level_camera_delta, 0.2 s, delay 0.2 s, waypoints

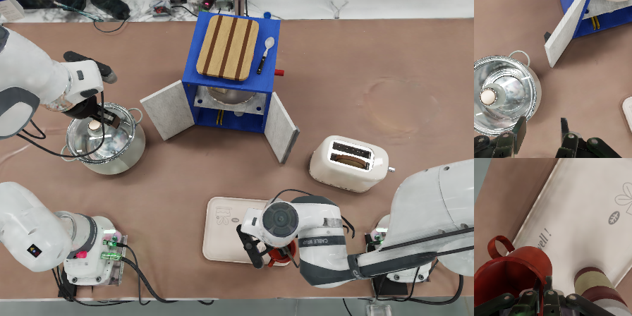R 112 911 76, 8 100 0, -47 4 88, 4. L -342 664 351, 7 98 16, 92 0 -40, 40. Camera 1036, 0 94 35, 100 0 0

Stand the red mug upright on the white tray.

R500507498498500500496 L500499500500500500499
